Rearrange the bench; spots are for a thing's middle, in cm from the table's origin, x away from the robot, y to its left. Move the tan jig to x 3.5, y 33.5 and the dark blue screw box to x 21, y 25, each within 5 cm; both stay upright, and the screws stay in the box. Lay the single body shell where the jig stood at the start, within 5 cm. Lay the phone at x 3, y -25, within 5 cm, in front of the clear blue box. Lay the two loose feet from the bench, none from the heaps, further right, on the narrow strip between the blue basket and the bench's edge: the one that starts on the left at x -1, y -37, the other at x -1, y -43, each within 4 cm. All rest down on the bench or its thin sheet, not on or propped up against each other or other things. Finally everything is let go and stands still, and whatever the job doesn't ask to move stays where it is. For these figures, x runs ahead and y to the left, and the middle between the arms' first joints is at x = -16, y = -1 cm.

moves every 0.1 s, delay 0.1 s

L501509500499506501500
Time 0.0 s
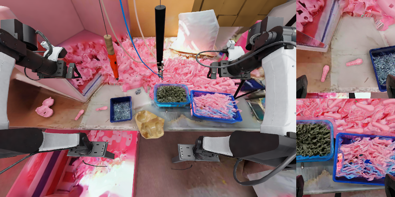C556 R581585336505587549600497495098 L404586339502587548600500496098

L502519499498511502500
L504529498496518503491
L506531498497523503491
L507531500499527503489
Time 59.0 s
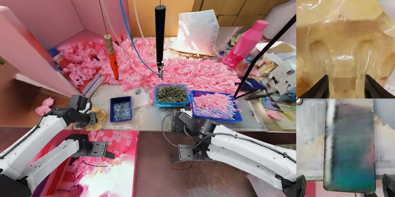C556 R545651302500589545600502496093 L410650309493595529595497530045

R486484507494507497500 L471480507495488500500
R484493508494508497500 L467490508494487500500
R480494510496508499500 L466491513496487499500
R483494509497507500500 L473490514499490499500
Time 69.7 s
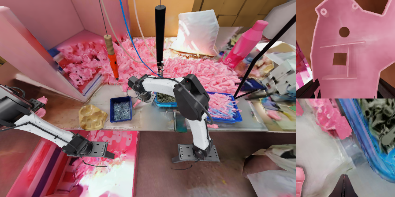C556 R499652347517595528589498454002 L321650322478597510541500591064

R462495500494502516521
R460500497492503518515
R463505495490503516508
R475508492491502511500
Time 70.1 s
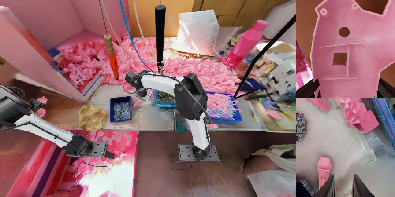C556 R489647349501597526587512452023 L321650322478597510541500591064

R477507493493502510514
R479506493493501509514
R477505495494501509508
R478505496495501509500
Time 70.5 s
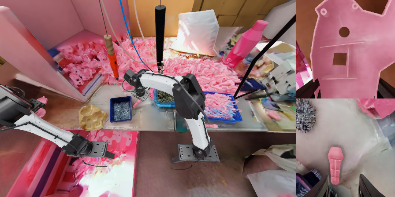C556 R483647349493597521585517450037 L321650322478597510541500591064

R481507496495501507500
R482507496496501507500
R482506497496500507500
R482506497496500507500
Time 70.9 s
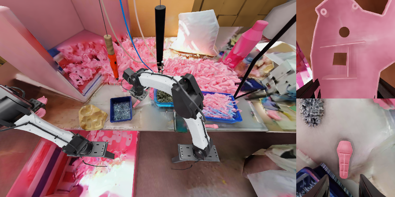C556 R480647348488597519583520448037 L321650322478597510541500591064

R482506497497500506500
R485506498497500505500
R489507497498500504500
R491507498498500503500
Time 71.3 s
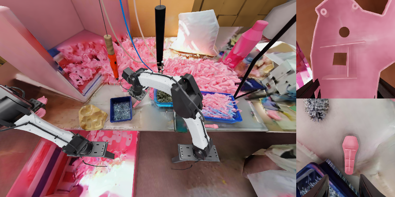C556 R478646348485597518582522448037 L321650322478597510541500591064

R492507498
R493508497
R493508498
R494507498
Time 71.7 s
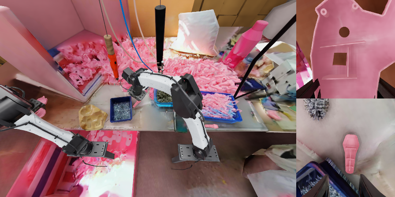C556 R477647348484597517582523447037 L321650322478597510541500591064

R496506498
R498503499
hold
hold
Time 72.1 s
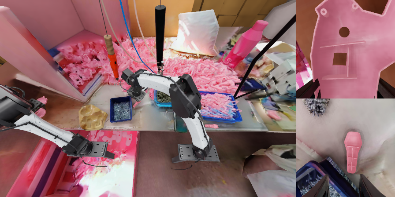C556 R476648348483597516582523447037 L321650322478597510541500591064

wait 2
R501516501500502499500
R500530504500505499500
R501531503500505499500
R501531503500504499500
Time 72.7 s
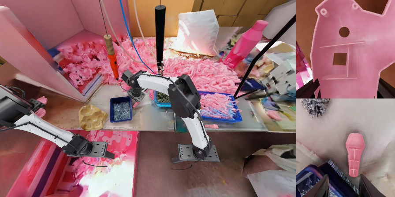C556 R475654348483597516580523445037 L321650322478597510541500591064

R501524503
R500517504
R500514504
R500512503
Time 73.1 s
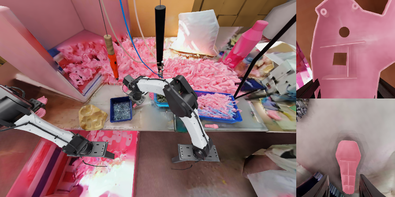C556 R476661348484597515579522443037 L321650322478597510541500591064

R501510503
R500510502
R500509501
R500508501
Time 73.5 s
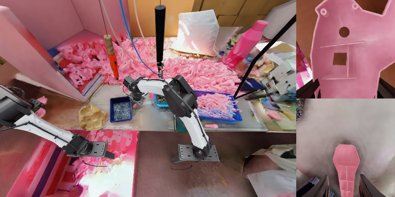C556 R476662348484597516579523443037 L321650322478597510541500591064

R500507500
R500507500
R500506500
R500506500
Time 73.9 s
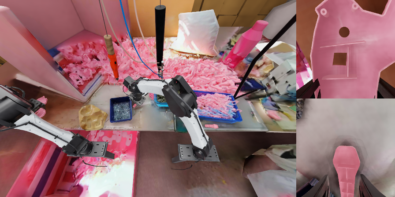C556 R476662348484597517579523443037 L321650322478597510541500591064

R500505499
R500504499499499500495
R500502499499499500495
R500500499499499500490
